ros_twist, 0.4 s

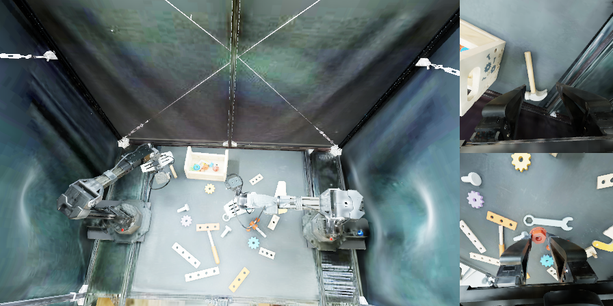R 56 -41 141, 14 23 -96, 47 -87 -14, 24. L 253 323 99, 8 -5 -100, -44 90 -8, 52. Camera -213 -5 1246, 44 0 -90, 3 -100 2

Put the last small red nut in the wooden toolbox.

right_twist: {linear: {x: 0.091, y: 0.068, z: 0.022}, angular: {x: 0.12, y: -0.03, z: -0.09}}
right_gripper: {position: 0.000}
left_twist: {linear: {x: 0.000, y: 0.000, z: 0.000}, angular: {x: 0.00, y: 0.00, z: 0.00}}
left_gripper: {position: 0.052}
